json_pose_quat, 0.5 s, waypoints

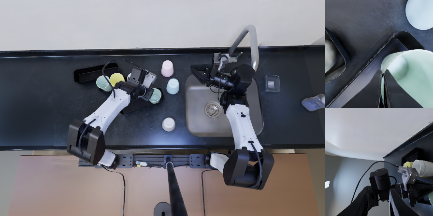R 386 -136 298, 42 90 -6, 9 -11 -99, 25. L 364 65 85, 28 -29 -92, -51 -85 12, 5. Camera 89 -20 875, 23 1 -97, 0 -100 -2
{"right": {"position": [0.386, -0.136, 0.298], "rotation": [0.659, -0.718, 0.113, -0.192], "gripper": 0.025}, "left": {"position": [0.364, 0.065, 0.085], "rotation": [0.108, 0.946, -0.251, 0.175], "gripper": 0.005}}

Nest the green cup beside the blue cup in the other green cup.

{"right": {"gripper": 0.026}, "left": {"position": [0.355, 0.084, 0.208], "rotation": [0.112, 0.944, -0.270, 0.155], "gripper": 0.000}}
